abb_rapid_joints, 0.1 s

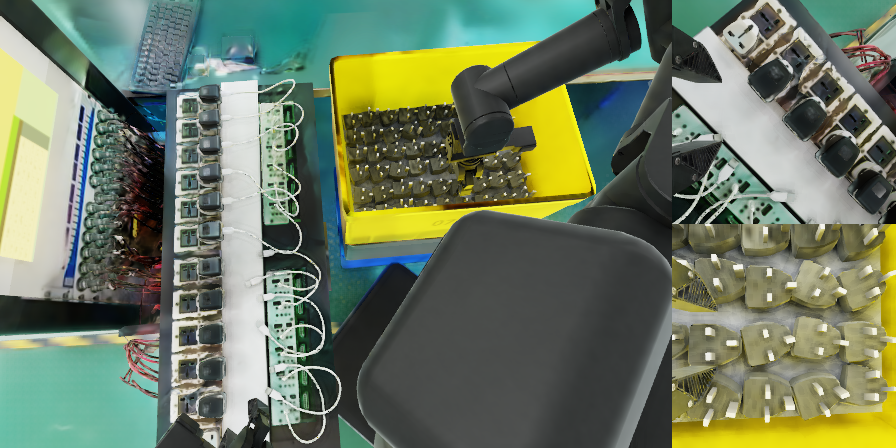R joints -82 -83 124 -124 107 -65 12, 138 -424 -24, -15 -15 -98, -73 69 0, 50. L joints -71 111 -114 -159 107 21 57, 177 286 115, 32 2 -95, 4 -100 0, 56. Camera 164 40 817, 17 -20 -97, -76 -65 0
T_ROB_R: MoveAbsJ [-81.9,-83.2,124.3,-124.2,107.3,-65.0,12.0], vmax, fine, tool0;
T_ROB_R: g_MoveTo 50.0;
T_ROB_L: MoveAbsJ [-70.9,111.0,-113.6,-159.5,106.8,21.3,56.7], vmax, fine, tool0;
T_ROB_L: g_MoveTo 55.6;

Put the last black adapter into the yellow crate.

T_ROB_R: MoveAbsJ [-85.5,-87.6,121.8,-129.2,107.0,-71.1,10.5], vmax, fine, tool0;
T_ROB_R: g_MoveTo 50.4;
T_ROB_L: g_MoveTo 56.4;
